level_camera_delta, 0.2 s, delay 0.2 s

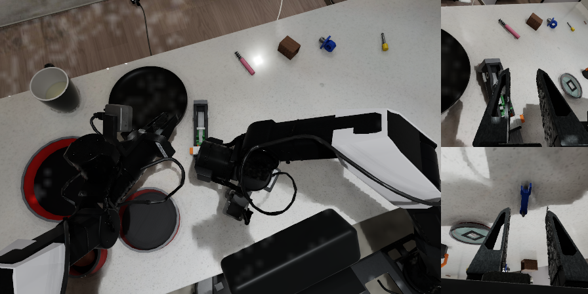R 70 652 174, 9 95 31, -90 -6 43, 30. L -101 548 244, 48 27 83, 83 -46 -33, 23. Camera 718, 0 95 32, 100 0 0

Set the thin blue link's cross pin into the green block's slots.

R503514506499500500501 L500500500500500500501
